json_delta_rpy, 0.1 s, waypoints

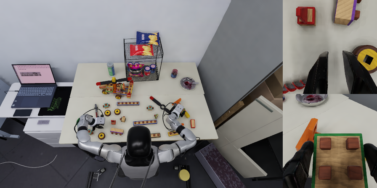R 367 -314 105, 69 -58 -44, -65 -76 -1, 63. L 244 279 59, 0 -50 -87, -100 -1 0, 19. Camera -157 8 1169, 53 -2 -85, -1 -100 2

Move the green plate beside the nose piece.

{"right": {"position": {"x": 2.4, "y": -33.1, "z": 10.3}, "rotation": {"roll": 1.1, "pitch": 0.1, "yaw": 0.2}, "grip": 0.27}, "left": {"position": {"x": -0.3, "y": -0.7, "z": -0.1}, "rotation": {"roll": 0.0, "pitch": -0.2, "yaw": -0.3}, "grip": 0.24}}
